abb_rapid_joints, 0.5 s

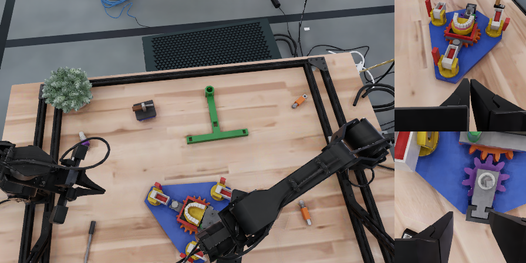R joints 26 120 97 -61 1 46, -176 -73 76, -3 8 -100, 93 -36 -5, 33. L joints -11 27 27 -35 2 1, -54 238 165, -20 -77 -60, -97 25 1, 0. Camera -247 8 884, 41 -3 -91, -10 -99 -2
T_ROB_R: MoveAbsJ [26.1,120.2,96.7,-61.1,0.7,46.5], vmax, fine, tool0;
T_ROB_R: g_MoveTo 33.3;
T_ROB_L: MoveAbsJ [-11.0,26.9,27.0,-35.4,2.1,1.3], vmax, fine, tool0;
T_ROB_L: g_MoveTo 0.0;

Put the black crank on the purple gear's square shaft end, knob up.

T_ROB_R: MoveAbsJ [33.1,105.8,68.9,-27.7,0.0,20.9], vmax, fine, tool0;
T_ROB_R: g_MoveTo 32.7;
